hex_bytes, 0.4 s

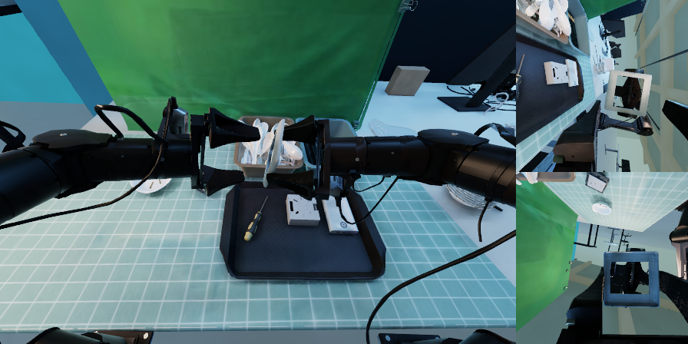R 41 217 242, -95 22 23, -18 21 -96, 87. L -21 211 231, 94 21 27, 25 -96 -9, 99. Camera 521, 2 73 68, 100 -2 0

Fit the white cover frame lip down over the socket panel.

7C981A84A7EA7B88E03207FC8037FE800800800002
